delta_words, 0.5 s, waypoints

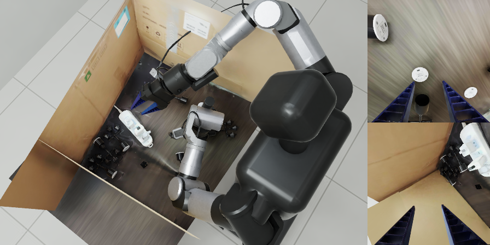R -165 1055 375, -79 54 -30, 59 80 -10, 53. L 53 1300 360, -12 99 8, -29 -11 95, 53. Camera 1344, 0 96 30, 100 0 0

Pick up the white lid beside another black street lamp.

R left 17 up 13 away 39 tipnear 1 cw 6 tipleft 1 open 1 L right 5 up 13 near 14 tipnear 6 cw 19 tipright 5 open 1
